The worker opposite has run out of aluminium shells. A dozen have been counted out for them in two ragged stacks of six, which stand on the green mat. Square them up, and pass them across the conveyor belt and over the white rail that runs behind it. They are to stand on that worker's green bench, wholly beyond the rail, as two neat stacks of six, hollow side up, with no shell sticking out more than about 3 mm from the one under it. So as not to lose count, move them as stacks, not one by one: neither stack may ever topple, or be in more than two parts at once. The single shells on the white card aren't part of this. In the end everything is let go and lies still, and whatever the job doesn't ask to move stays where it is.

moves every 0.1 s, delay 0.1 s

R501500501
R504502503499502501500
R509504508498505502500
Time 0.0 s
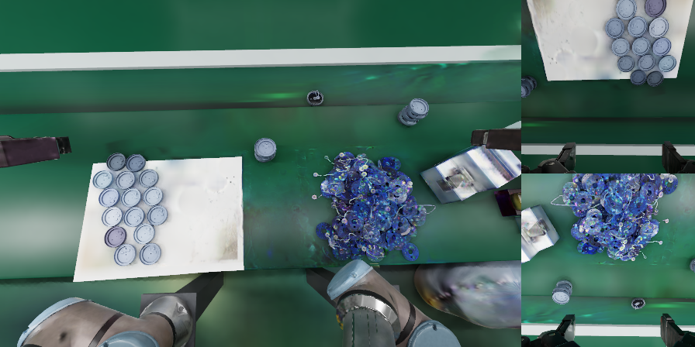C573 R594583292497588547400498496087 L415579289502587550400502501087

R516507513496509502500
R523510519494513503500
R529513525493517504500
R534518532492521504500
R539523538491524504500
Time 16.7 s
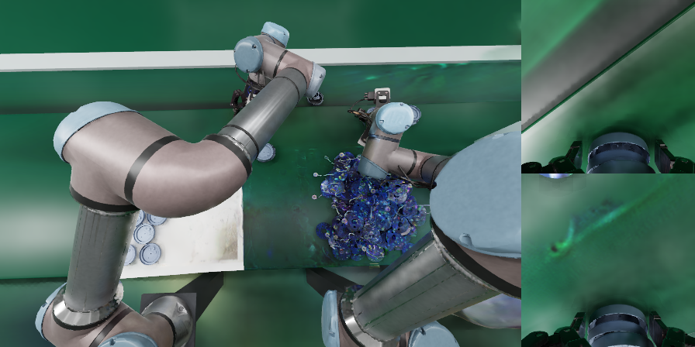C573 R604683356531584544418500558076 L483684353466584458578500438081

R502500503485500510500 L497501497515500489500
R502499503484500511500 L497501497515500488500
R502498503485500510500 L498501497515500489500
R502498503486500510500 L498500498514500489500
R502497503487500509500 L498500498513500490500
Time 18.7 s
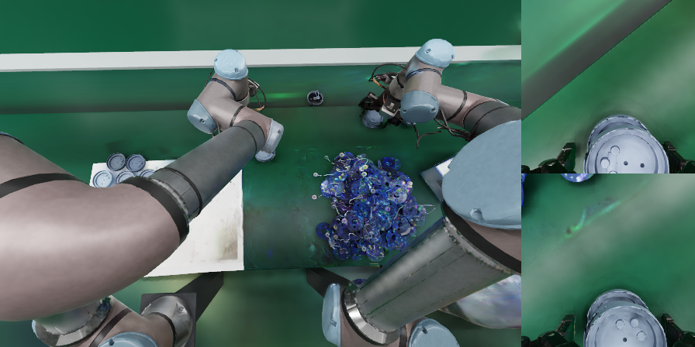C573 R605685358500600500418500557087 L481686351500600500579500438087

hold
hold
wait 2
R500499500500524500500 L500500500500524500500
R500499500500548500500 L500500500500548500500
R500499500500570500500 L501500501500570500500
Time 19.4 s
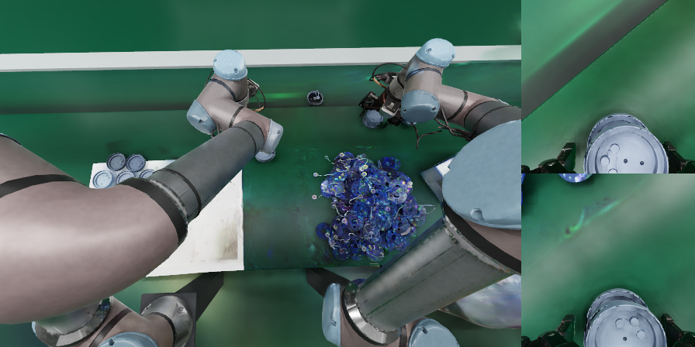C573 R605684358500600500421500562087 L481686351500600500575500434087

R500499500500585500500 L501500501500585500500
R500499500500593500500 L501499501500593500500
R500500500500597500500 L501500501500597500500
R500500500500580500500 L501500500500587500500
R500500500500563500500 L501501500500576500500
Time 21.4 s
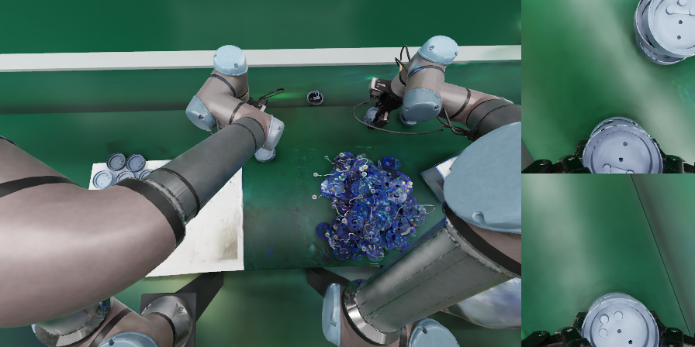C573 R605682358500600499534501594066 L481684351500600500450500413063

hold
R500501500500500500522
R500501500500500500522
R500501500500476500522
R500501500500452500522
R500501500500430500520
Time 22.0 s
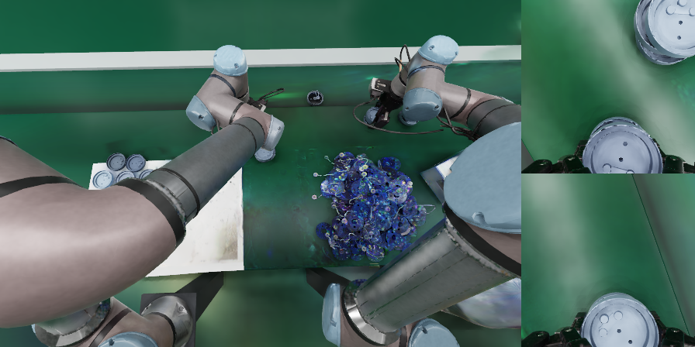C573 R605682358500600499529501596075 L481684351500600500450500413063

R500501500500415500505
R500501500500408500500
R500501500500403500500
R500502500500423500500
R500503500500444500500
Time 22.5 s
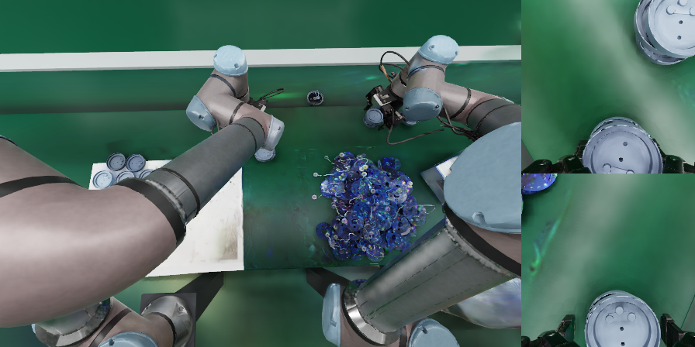C573 R606682358500600500445500584087 L481684351500600500450500413063

R499505500500463500500
R499506500500480500500
R499506500500490500500
R499507499499496500500
R499507498
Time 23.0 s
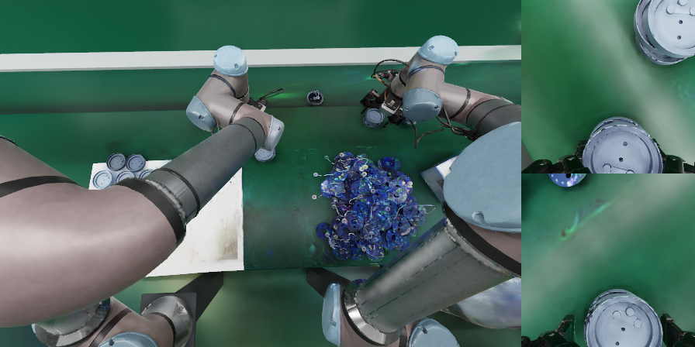C573 R606683358500600500422500563087 L481684351500600500450500413063

R499506498
R499505499
R499502499
R499500499
R499498499500499500465
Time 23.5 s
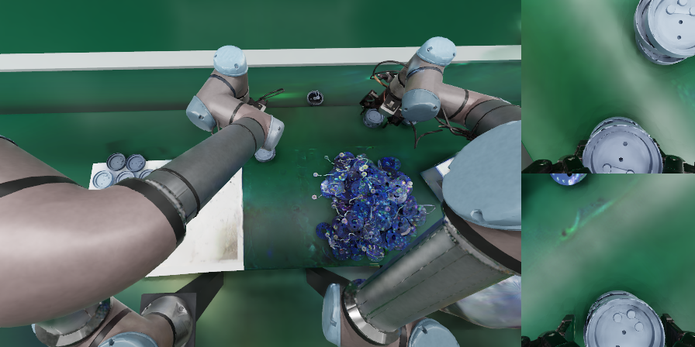C573 R606684358500600500422500562087 L481684351500600500450500413063

R499496499500499500465
R500496500500499500465
R500496500
R500496500500500500473
R500497500500500500487
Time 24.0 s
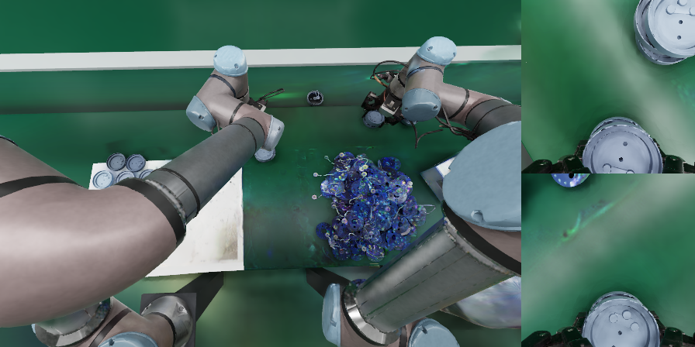C573 R606683358500600500421501562065 L481684351500600500450500413063

R500497500500500500487
R500498500500500500487
hold
hold
hold
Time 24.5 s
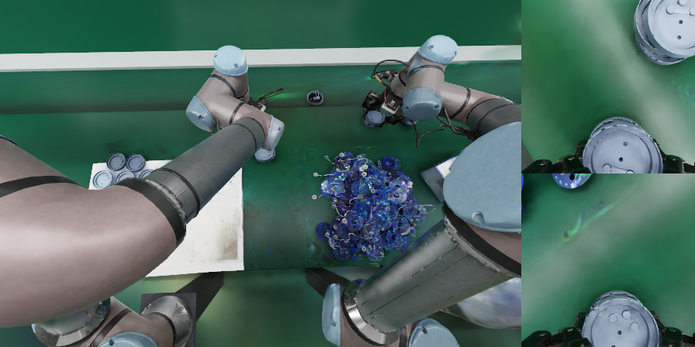C573 R606683358500600499421501562065 L481684351500600500450500413063

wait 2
R500504500500500500523 L500503500500500500524
R500506500500500500523 L500506500500500500524
R500507500500500500523 L500507500500500500524
R500507500500476500523 L500507500500524500524
R499507499500453501521 L500505499500548500514
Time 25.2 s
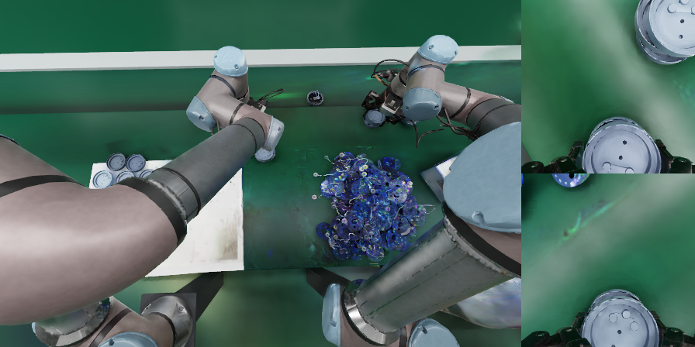C573 R606683358500600500421500561074 L481685351500600500450500414080

R499506499500430501505 L500503499500570500500
R499505499500416500500 L500502499500585500500
R499504499499408500500 L500502499500592500500
R500504499499403500500 L500501499500597500500
R500504498499405500500 L500501499500595500500
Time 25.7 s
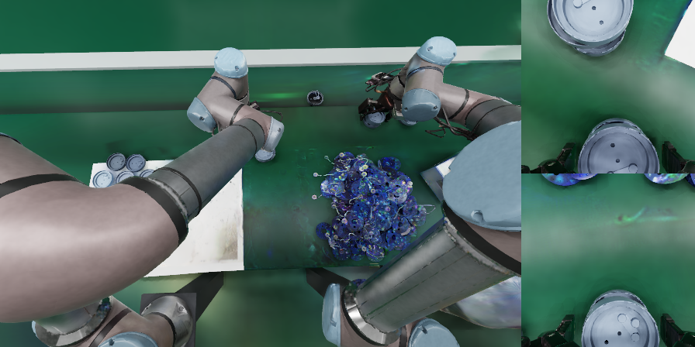C573 R605683358500600500400500500087 L481685351500600500407500463087

R500504498499407500500 L500501499500593500500
R500502499499427500500 L500499500500573500500
R500500499500447500500 L500498500500553500500
R499498499500467500464 L500496500500533500464
R499496499500482500464 L500494500500518500464
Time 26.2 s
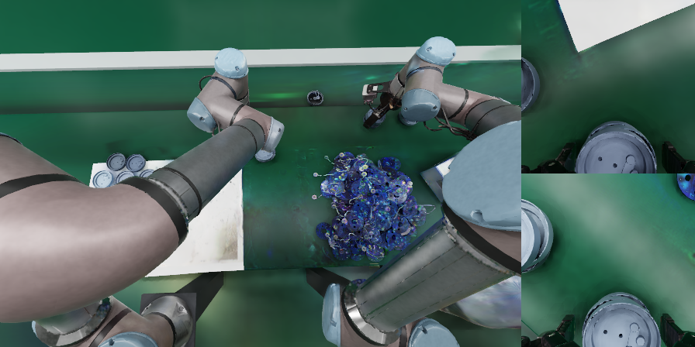C573 R606684358500600500429500429087 L481685351500600500408500539087

R499496499500491500464 L500494500500509500464
R499497499500496500490 L500494501500504500490
R499499499499498500472 L500496501500502500479
R500500499500499500487 L500497501500501500488
R500500499500523500512 L501497501503500498513
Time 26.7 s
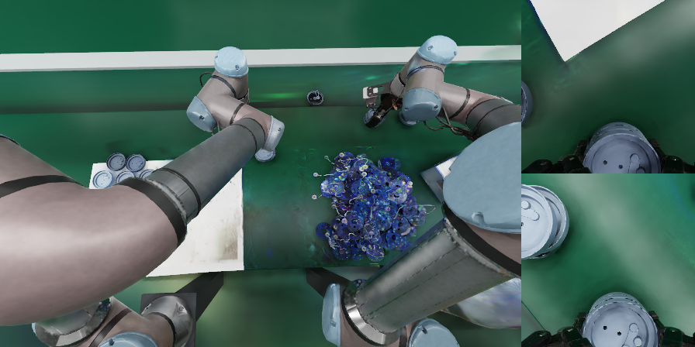C573 R605683358500600500438500422065 L481685351500600499413500550063

R500500500500547500512 L500498501506500497513
R500500500500570500512 L500499500513500493513
R500500500500585500512 L499500499519500490513
R500500500500593500512 L499500498525500487506
R500500500500596500500 L499500498527500485500
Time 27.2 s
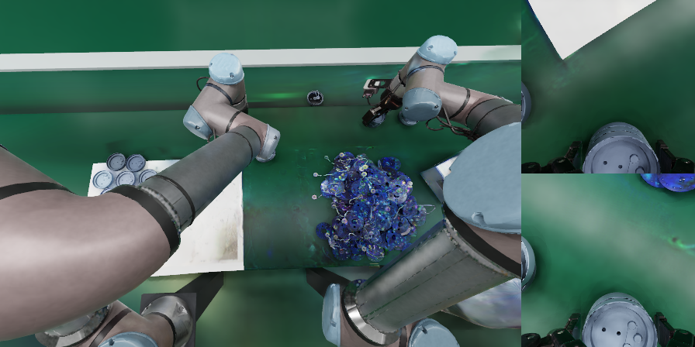C573 R605683358500600500405500468077 L481684351506599511413500550076

R500500500500577500500 L499500498522500488500
R500501500507557500500 L499499497522500488500
R500501499514537498500 L499499497521500488500
R500501499516520497500 L499499498519500490500
R499501498520510495500 L500499498519500490500
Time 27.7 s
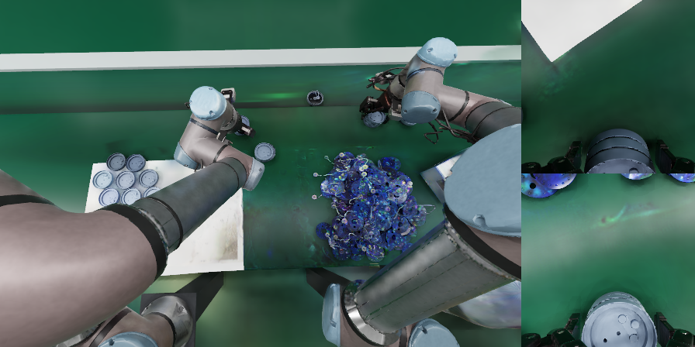C573 R605683358502600504404501528077 L481684351518593532413500550076

R499501498522505494500 L499501497519500490500
R499501498520502494500 L499502497516500491500
R499501498522501493500 L499502498512500493500
R500501498523501493500 L499501498508500496500
R500501498521500493500 L500501498504500498500
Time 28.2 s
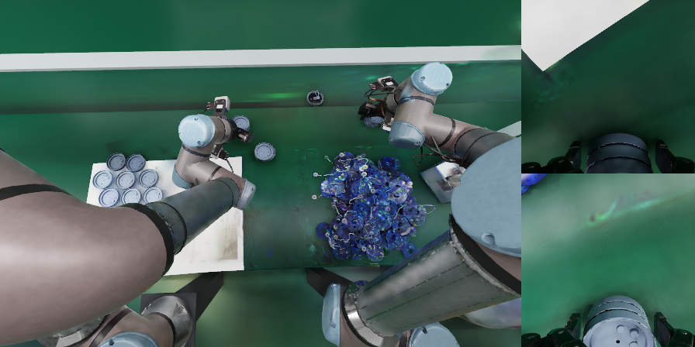C573 R605683358509596525406500533077 L481684350527584548413500550076

R500501497522500493500 L500501499502500499493
R499500497523500492500 L500502499501500500494
R499501497521500493500 L500502499500500500494
R499502497519500494500
R499502497516500495500
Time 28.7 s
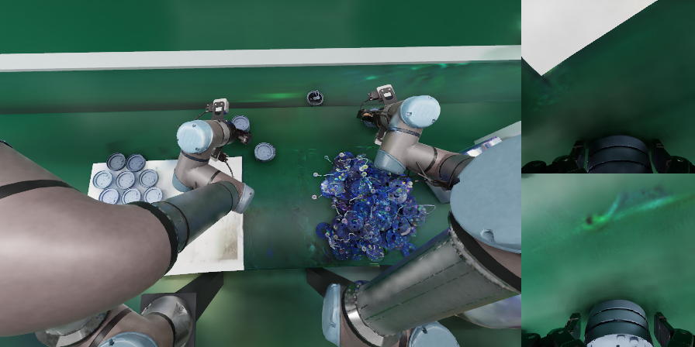C573 R605682358517587547406500534077 L481684350529582550413500550070

R499503497511500497493
R500503497507500498493
R500503498504500499490
R500503498
R500503499501500500490 L500500500500500500494
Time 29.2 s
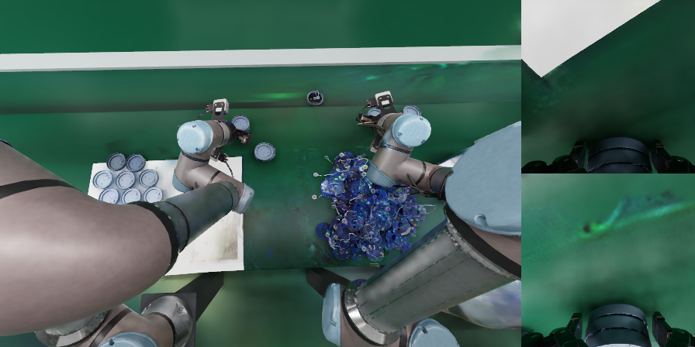C573 R605682357520580557406500533070 L481685350528582550413500550070

R500503499500500500494 L500499500500500500494
R500502499499500500491 L500499500500500500490
R500501499499500500493 L500499500500500500490
R500501500499500500494 L499500500500500500495
hold
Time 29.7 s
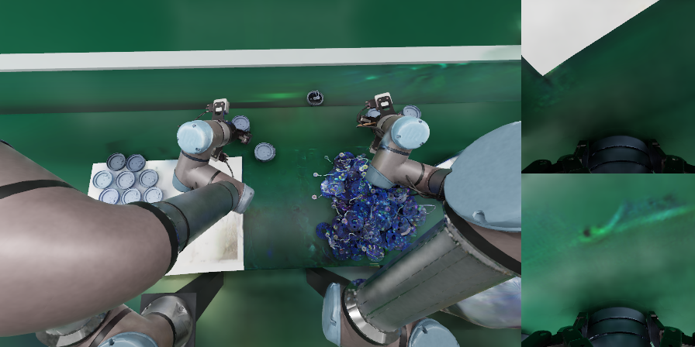C573 R605683357520580557406500533064 L481684350529582550413500550063

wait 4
R500498499 L499499500
R500496499 L499497500
R500496499 L499497500
R500496500 L499497500
R500496500 L499498500
R500496501 L499498500
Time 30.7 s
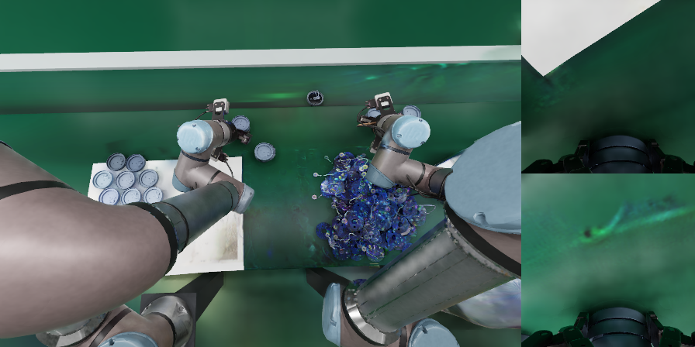C573 R605683357520580556406500533063 L481684350529582550413500550063

R500496501 L500498501
R500496501 L500498501
R500497501
R500497501
hold
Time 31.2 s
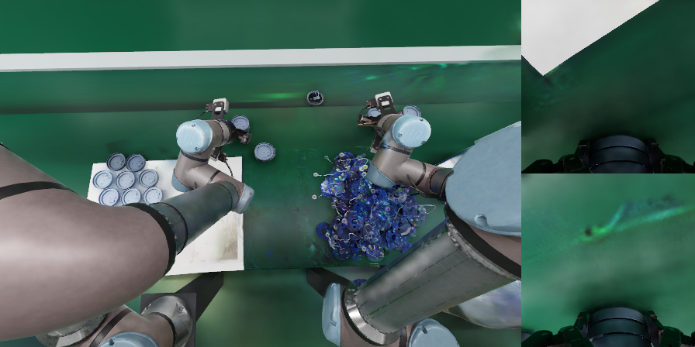C573 R605682357520580556406500533063 L481684350529582550413500550063

hold
hold
hold
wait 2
R500476500 L500476500
R500452500 L500451500
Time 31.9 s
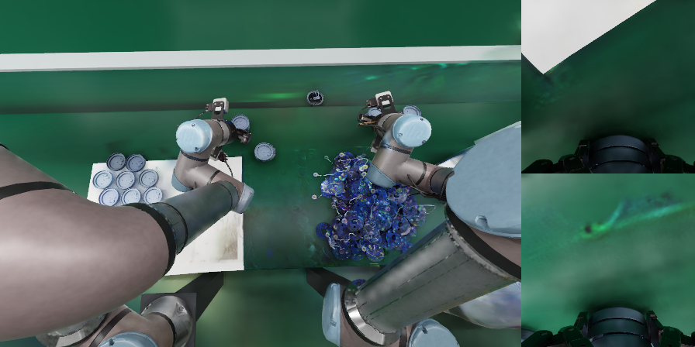C573 R605682357520580556406500533063 L481683350529582550413500550063

R500453500 L500452499
R500462500 L500461499
R500477499 L500476499
R500488499 L500488499
R500495499 L500494500
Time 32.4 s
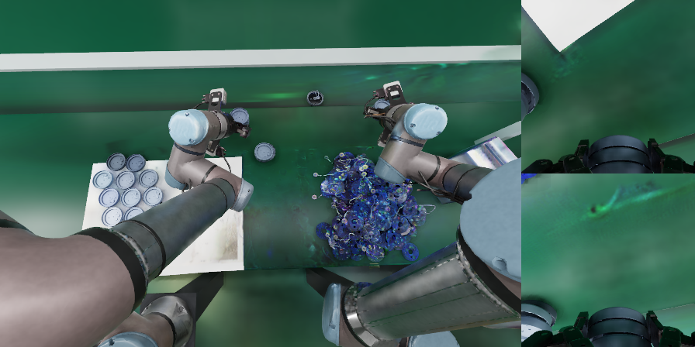C573 R605670357520580556406500533063 L481672350529582550413500550063

L500498500
R500503500
R500505500
R500505500 L500502500
R500505500 L500502500
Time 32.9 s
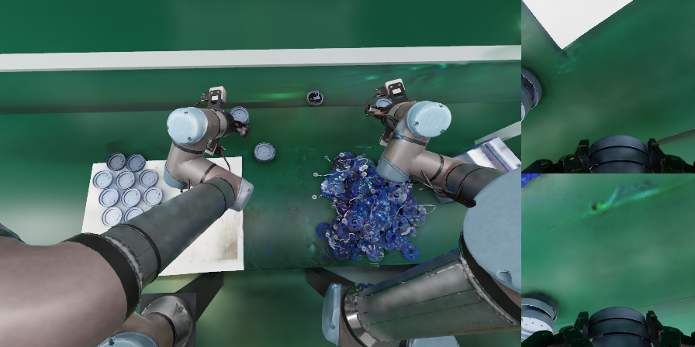C573 R605668357520580557406500533063 L481671350529582550413500550063

R500505500 L500502500
R500503500 L500502500
L500502500
hold
hold
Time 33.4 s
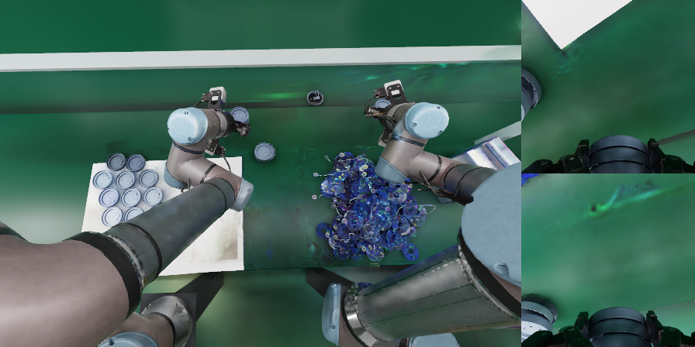C573 R605670357520580556406500533063 L481671350529582550413500550063

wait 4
R500498500
R500498500
hold
hold
hold
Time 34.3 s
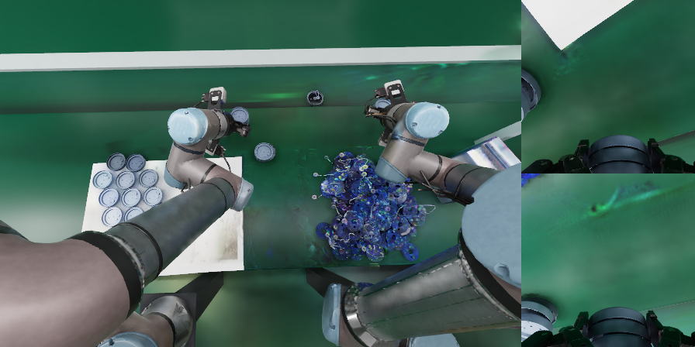C573 R605670357520580556406500533063 L481671350529582550413500550063

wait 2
L500499502
L502500509500499500500
L503500520
L505501534499498500500
L505503549499497500500
L506503563499496500500
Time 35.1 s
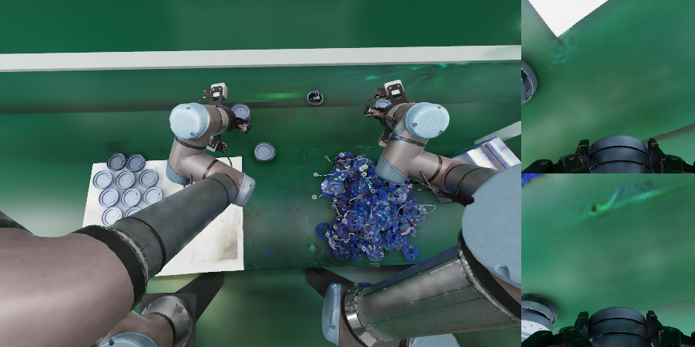C573 R605669357520580556406500533063 L482671354528582550413500549063

L506503575499495500500
L505504586500494500500
L502505595500494500500
L498506602500493500500
L494507607500493500500
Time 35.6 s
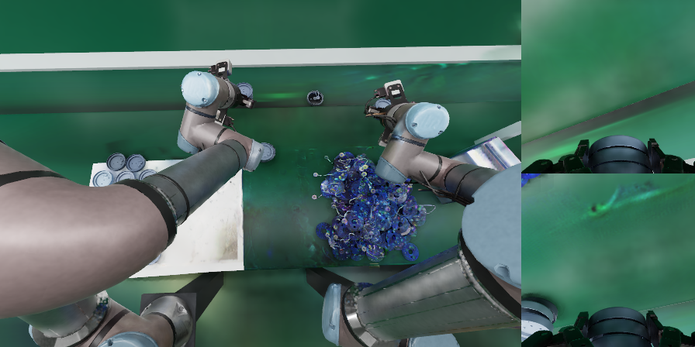C573 R605669357520580556406500533063 L485671380526582552410500544063

L488509610499492501500
L483510610499492501500
L477511608499492501500
L471512604500492500500
L465513599500492500500
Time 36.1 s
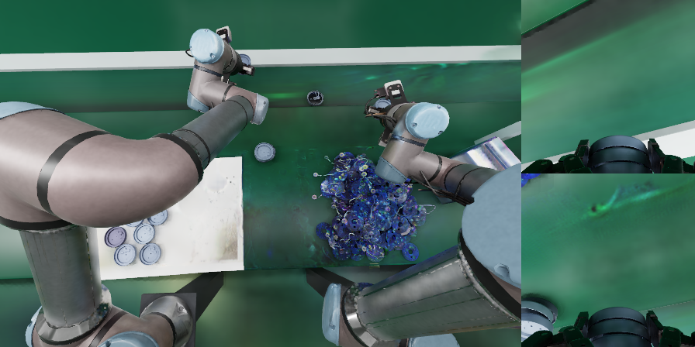C573 R605670357520580556406500533063 L482673410522582553407500538063

L460514592500492500500
L457515585500492500500
L454516576499492500500
L452516567499493500500
L452516557499493500500
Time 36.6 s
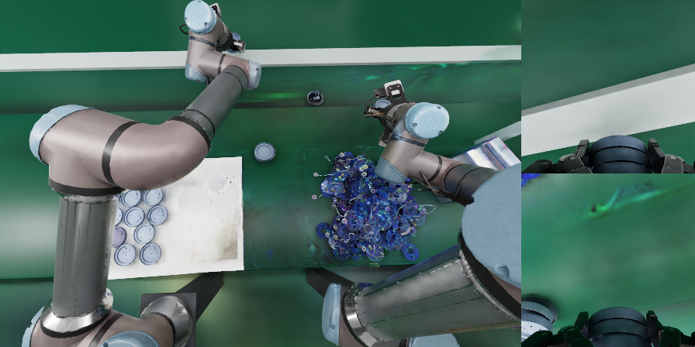C573 R605670357520580556406500533063 L472676438517582555405500530063

L453515548500494500500
L455514539500494500500
L459513531500495500500
L464512524500496500500
L471510518499497500500
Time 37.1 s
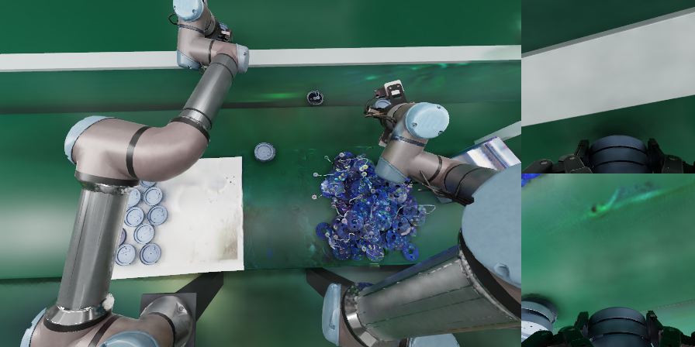C573 R605670357520580556406500533063 L459679453514582556403500524063

L478509512
L486507507
L491506503
L495505501
L497505500
